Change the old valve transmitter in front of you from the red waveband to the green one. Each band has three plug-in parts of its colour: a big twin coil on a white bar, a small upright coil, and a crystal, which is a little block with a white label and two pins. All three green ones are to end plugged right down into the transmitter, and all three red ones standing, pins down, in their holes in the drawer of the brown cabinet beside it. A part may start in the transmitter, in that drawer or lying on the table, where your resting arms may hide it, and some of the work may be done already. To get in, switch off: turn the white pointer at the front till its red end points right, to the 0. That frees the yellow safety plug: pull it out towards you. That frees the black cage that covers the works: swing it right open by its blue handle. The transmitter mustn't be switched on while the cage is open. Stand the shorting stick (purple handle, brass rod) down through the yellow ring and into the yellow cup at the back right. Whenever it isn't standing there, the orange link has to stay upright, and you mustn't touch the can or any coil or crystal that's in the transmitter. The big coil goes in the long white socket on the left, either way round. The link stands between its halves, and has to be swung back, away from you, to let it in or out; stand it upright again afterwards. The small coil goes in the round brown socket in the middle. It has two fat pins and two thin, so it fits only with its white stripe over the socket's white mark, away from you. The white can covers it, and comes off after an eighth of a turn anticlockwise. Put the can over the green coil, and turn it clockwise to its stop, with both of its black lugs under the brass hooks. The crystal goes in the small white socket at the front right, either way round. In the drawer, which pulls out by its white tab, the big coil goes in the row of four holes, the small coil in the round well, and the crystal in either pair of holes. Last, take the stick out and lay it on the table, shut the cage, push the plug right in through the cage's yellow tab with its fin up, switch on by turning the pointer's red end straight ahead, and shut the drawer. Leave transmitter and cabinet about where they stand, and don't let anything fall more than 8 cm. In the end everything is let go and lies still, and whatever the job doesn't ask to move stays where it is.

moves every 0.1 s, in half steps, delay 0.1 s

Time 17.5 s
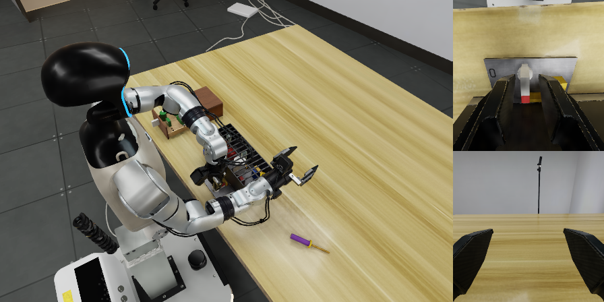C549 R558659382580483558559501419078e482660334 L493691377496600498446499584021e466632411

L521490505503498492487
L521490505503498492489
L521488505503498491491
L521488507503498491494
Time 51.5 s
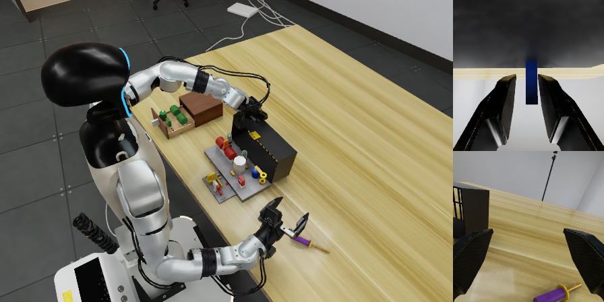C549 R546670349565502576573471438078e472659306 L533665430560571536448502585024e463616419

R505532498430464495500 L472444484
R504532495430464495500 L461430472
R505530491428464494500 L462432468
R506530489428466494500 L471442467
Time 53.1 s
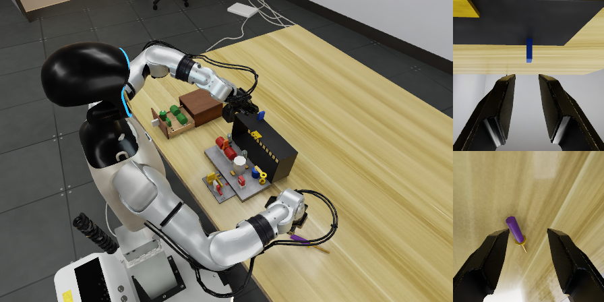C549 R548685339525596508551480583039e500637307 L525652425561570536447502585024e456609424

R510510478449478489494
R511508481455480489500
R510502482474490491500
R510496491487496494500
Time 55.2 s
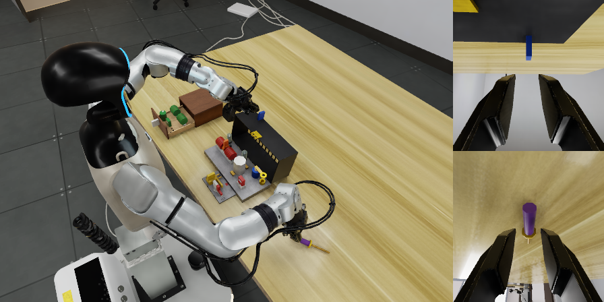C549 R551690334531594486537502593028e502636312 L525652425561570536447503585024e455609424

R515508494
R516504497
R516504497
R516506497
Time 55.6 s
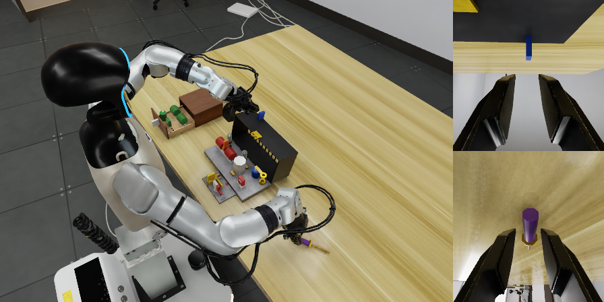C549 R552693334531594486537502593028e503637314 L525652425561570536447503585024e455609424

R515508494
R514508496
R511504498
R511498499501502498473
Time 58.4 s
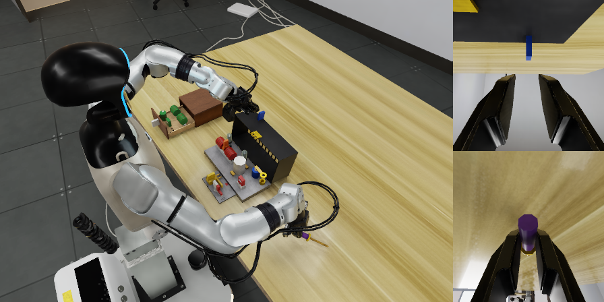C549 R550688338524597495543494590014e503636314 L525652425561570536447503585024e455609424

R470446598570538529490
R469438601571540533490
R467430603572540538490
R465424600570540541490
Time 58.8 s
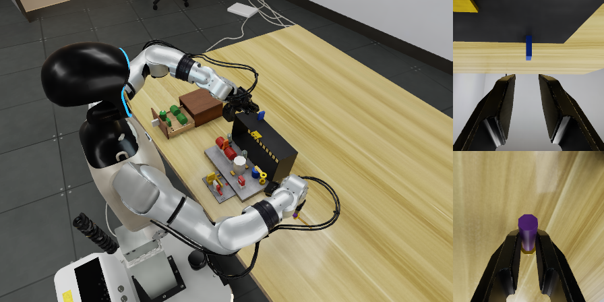C549 R543681355507595530564473572014e502638315 L525652425561570536447503585024e455609424

R463418595566540548490
R463412593563538551490e504498508
R462406580559536556490e505492504
R461402569556534559490
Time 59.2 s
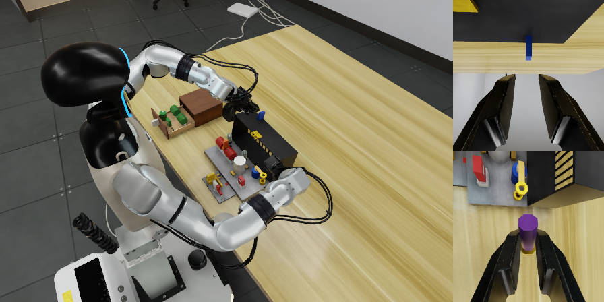C549 R536668371491578561586475544014e502640317 L525652425561570536447503585024e455609424

R461414563550528558490
R468424555547526554490
R478454545536522542490
R484474539528518535490e495512507
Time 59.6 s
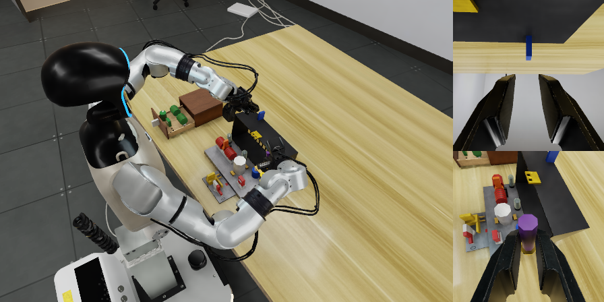C549 R529657381480555581596496527014e501642318 L525652425561570536447503585024e455609424

R494496523517510519490e496506501
R499510510507506509490
R503510503
R505500504
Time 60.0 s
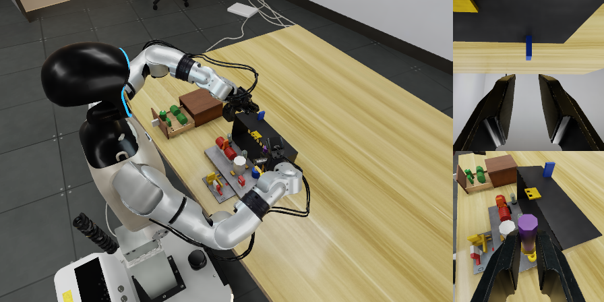C549 R527659384479548585597503522014e500643318 L525652425561570536447503585024e455609424

R506494502
R506492502
R506492502
R504492501
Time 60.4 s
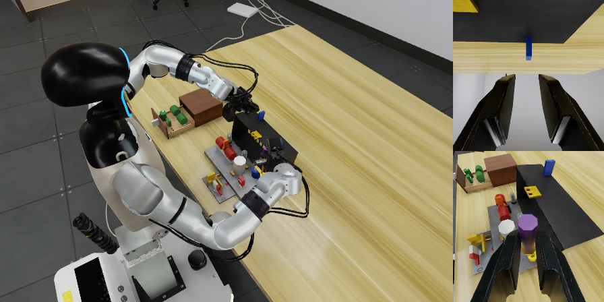C549 R527659384480548585598503522014e500644319 L525652425561570536447503585024e455609424

R503492503
R503492503
R505492504
R504492501
R504492501
R506490502
R504490501
R508496503505500498490
R514500503506500496490
R514500503506500496490
R510504501
R506504502
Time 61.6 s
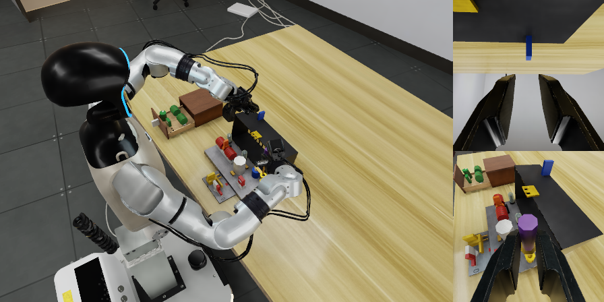C549 R528660384480547586597501522014e500644319 L525652425561570536447503585024e455609424

R506504502
R506500502
R506498502
R506496502
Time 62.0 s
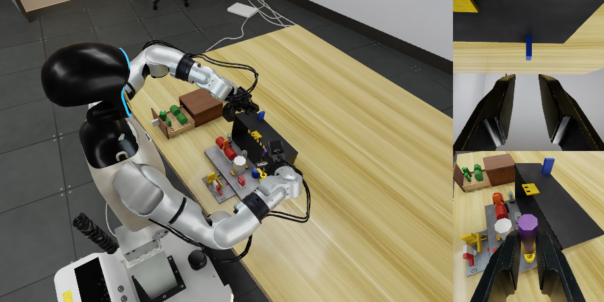C549 R528661384479547586597501523014e500644319 L525652425561570536447503585024e455609424

R504496499
R504494499
R506494500
R506492502
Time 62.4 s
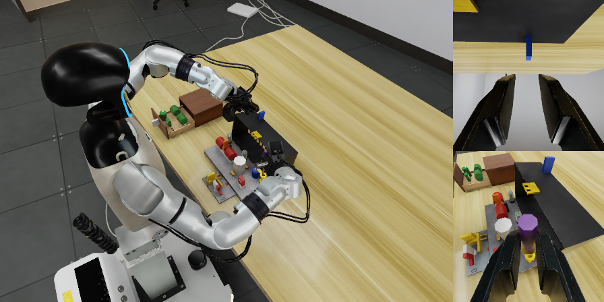C549 R528662384479547586597501523014e500644319 L525652425561570536447503585024e455609424

R506492502
R506492502
R506492502
R506492502
R506492502
R506492502
R508494501
R510494501
R510498501
R508500503
R506504502
R506506502
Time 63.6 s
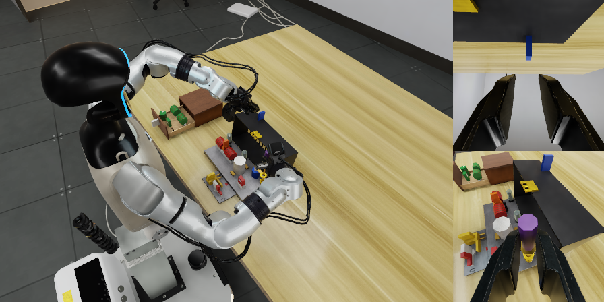C549 R529663384480547586597501523014e500645319 L525652425561570536447503585024e455609424

R504514501
R504522501
R504526501
R506524502
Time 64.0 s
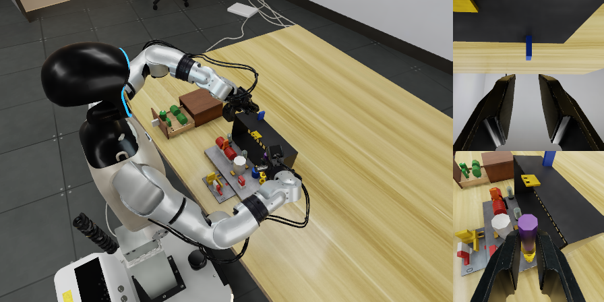C549 R529667384479546586597501523014e499646320 L525652425561570536447503585024e455609424

R506520500
R506516500
R506514500
R506514502
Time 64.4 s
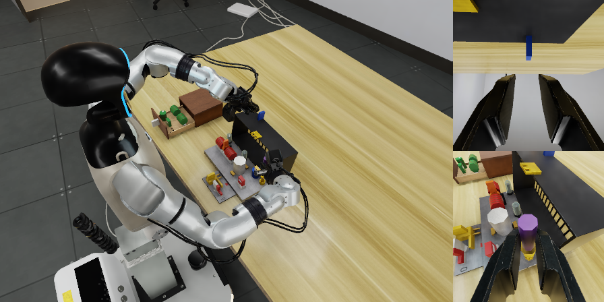C549 R529671384479547586597501523014e498647321 L525652425561570536447503585024e455609424

R506514502
R506512502
R504506501
R504500501
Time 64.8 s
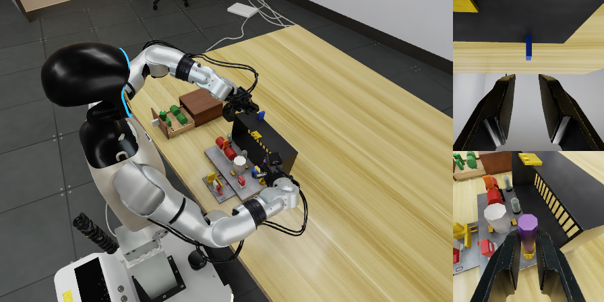C549 R529673384479546586597500523014e498647321 L525652425561570536447503585024e455609424

R504498501e505492498
R504500501e505492498
hold
R504500501
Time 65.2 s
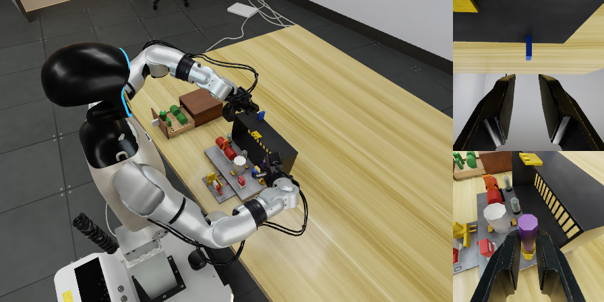C549 R529673384480546586597500523014e498647321 L525652425561570536447503585024e455609424

R504500499
R504500499
R504500499
R504500499
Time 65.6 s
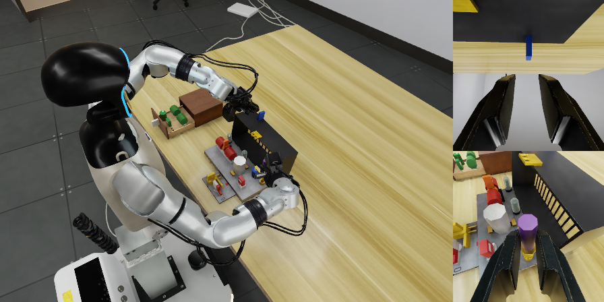C549 R529673384479546586597500523014e498647321 L525652425561570536447503585024e455609424

hold
hold
hold
R503500499498500499515 L490508480499514510500
R503500499498500499515 L480516461497528520500
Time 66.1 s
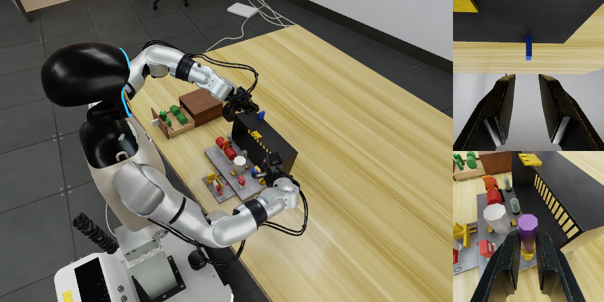C549 R529673384480546586597500523015e499646321 L525652425561571536448502585024e455609424

R504492489498500499512 L463530434495546534515
R506480477 L450540417492558542515
R508470465 L441554408492566548523
R506464458 L438566404491568552516
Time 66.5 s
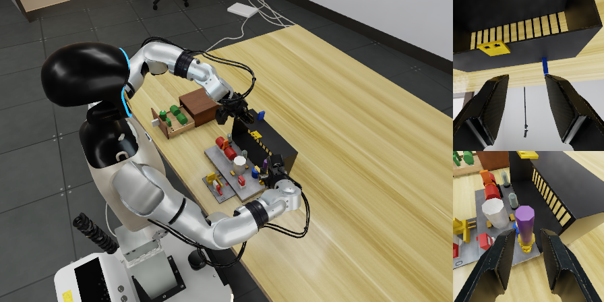C549 R531672380481549585598500522027e499645319 L518657412553583516476497597044e457607422

R505466461 L447582410493566551511
R505468468506498500500 L457590422495560545500
R502476482506498500500 L471578443499546534500
R501484492 L478564465500532525500
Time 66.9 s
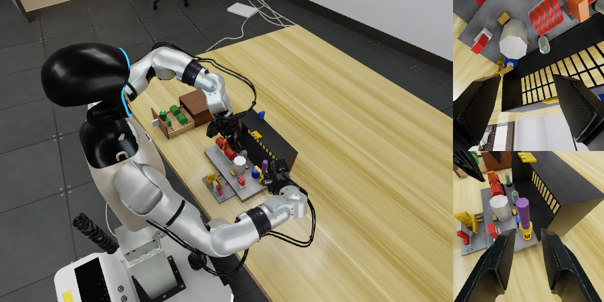C549 R532668374481548585598501521027e499644315 L511670395531595494515501599055e462609418

R498490499 L488536487501516515500
R497490501 L492520499502506507500
R497492501e504492495 L495510507
R499490502 L497508503
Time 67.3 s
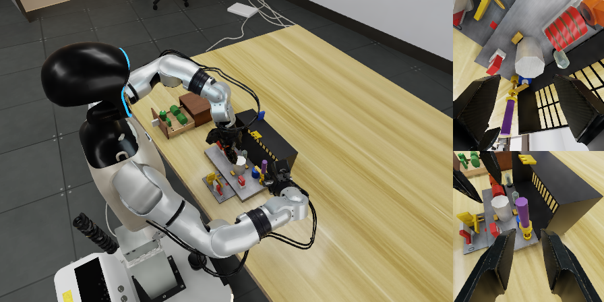C549 R532668374480548586598501522027e499644314 L510674394525596493522502598055e466611415

R497494501 L497508503
R499492504 L495506502
R499490502 L495506502
R499492502 L495508502
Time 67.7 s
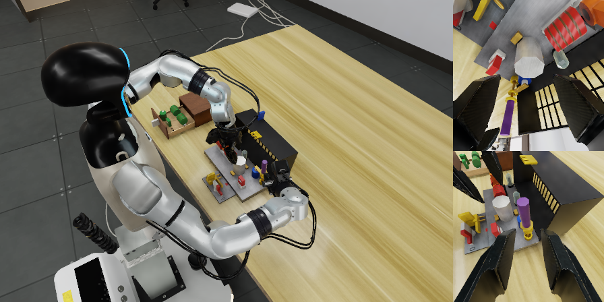C549 R532668374480548586598501522027e499643314 L510674394525596493522502598055e466611415

R499492502 L495508502
R499492502 L495506502
R499492502 L495506502
R499492502 L495506502
R499492502 L495506502
R499492502 L501524503501500503495
R499492502 L505538504501500503495
R500492500 L509542510
R502494501 L507532511
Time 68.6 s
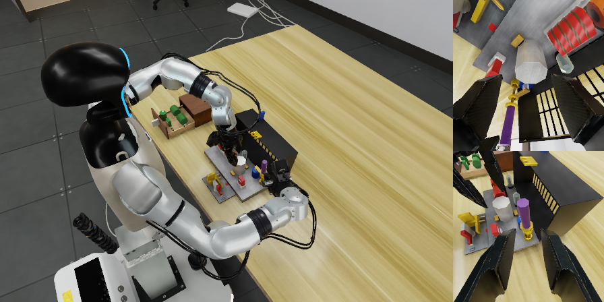C549 R532668374480547586597501522027e499643313 L511678393525597492522502598051e467613414

R502496501 L506528508
L502526505
L503524503
L501522503
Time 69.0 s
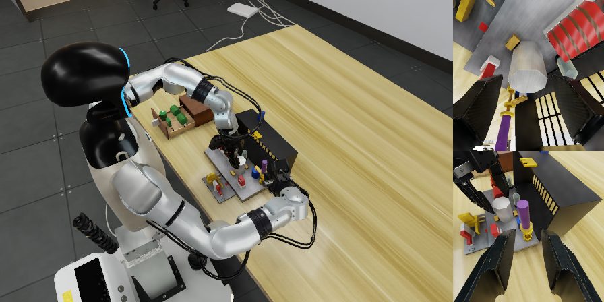C549 R532667374480547586597500522027e499643313 L512682394525597493522502598051e468616412

L501524503
L501524504
L501518504
L498512506502502501460
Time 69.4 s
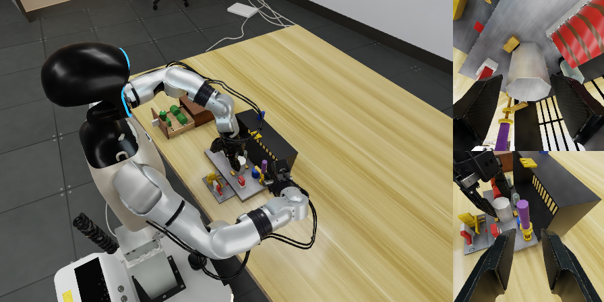C549 R532667374480547586597500522027e499643313 L513684394525597493522502598051e468618412

L496510505502502501460
L495508502501502503463
L495508502501500503464
L495508502501500503464
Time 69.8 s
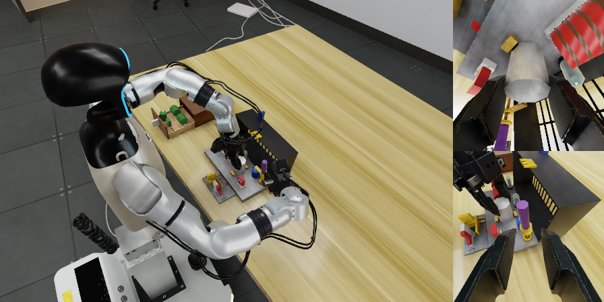C549 R532667374480547586597500522027e499643313 L513684394525596492522502597037e468618411

L495508502501500503464
L495508502
L495508502
L495508502
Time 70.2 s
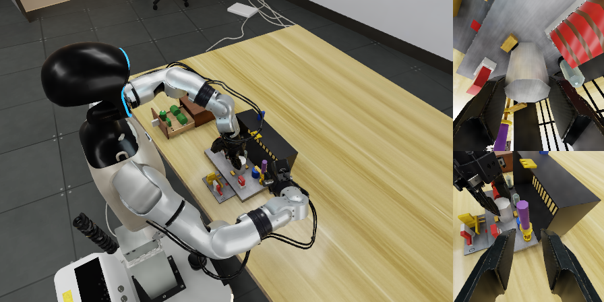C549 R532667374480547586597500522027e499643314 L513684394525596492522502598037e469618411

L495508502
L495508502
L495508502
L495508502
L495508502
L495508502
L495508502
L495508502
L495508502
L495508502
L497506503501486503490
L497504503501470503490
L497504503499456502490
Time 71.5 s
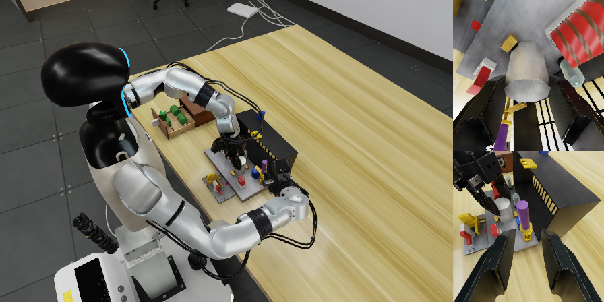C549 R532667374480547586597500522027e499643314 L513684394525597494517501599037e468618411

L499506504500454500490
L499506504498452499490
L499504504500452500490
L499504504498452499490
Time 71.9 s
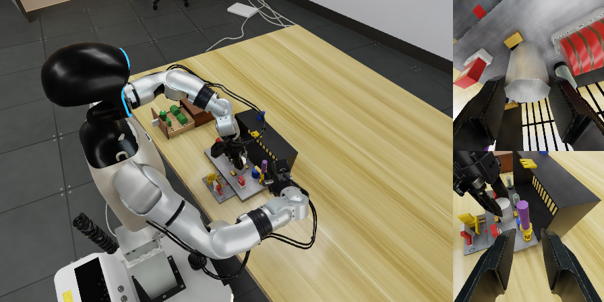C549 R532667374480547586597500522027e499643314 L513684394526597501491501600037e468620412

L499506504500452500490
L499506504498452499490
L498504506500450500490
L499504504498452499490
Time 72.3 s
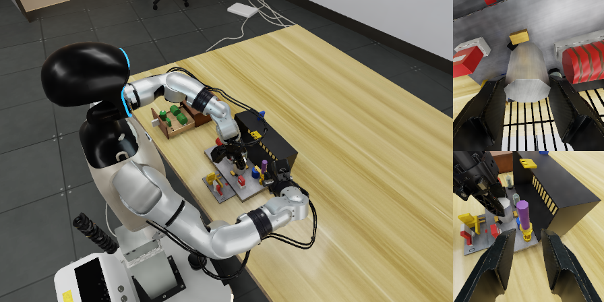C549 R532667374480547586597500522027e499643314 L513684394525597508466501594037e468623412

L499504504498452499490
L499506504498466499490
L499504504498480499490
L499506504499492502490
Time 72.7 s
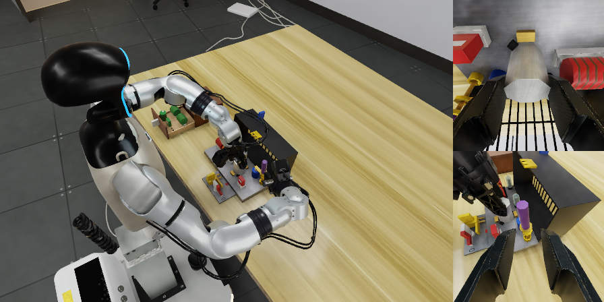C549 R532667374480547586597500522027e499643314 L513684395522597513448501586037e468624412

L499504504
L499506504
L499506504
L499506504
